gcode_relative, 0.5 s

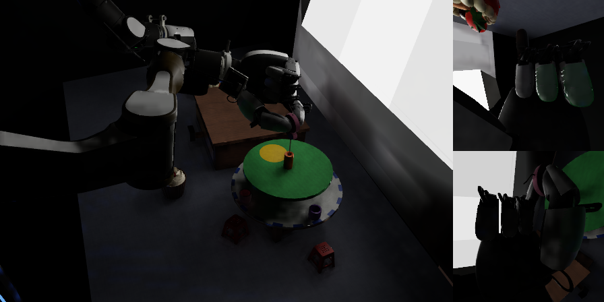R 518 -65 221, 17 -80 -57, -98 -18 -4, 7, tips 30 89 67, 32 56 71, 19 75 5, 35 73 -7, 50 72 -24. L 467 410 64, 69 -38 -62, 48 87 -1, 82, tips 35 -133 66, 38 -25 72, 19 -76 8, 34 -74 -5, 46 -74 -24. Camera 222 -608 667, 25 73 -64, 95 -32 0

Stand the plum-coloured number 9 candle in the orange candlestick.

T1 G91 G1 X-0.5 Y0.2 Z0.5 A0.7 B0.5 C-0.1 S33.6
T1 M100 (thumb) -0.3 8.4 2.3
T1 M100 (index) 0.3 -6.7 2.6
T2 G91 G1 X15.4 Y-7.5 Z-13.3 A0.3 B0.1 C0.2 S87.3
